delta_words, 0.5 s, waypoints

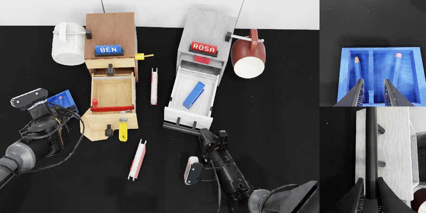R 114 833 283, -31 40 86, 12 -88 46, 13. L -296 838 345, -28 77 58, 89 -2 45, 22. Camera 884, 0 92 40, 100 0 0

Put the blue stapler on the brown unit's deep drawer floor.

R right 0 tipaway 0 close 13 L right 102 up 73 away 4 tipnear 1 cw 18 tipleft 1 open 1
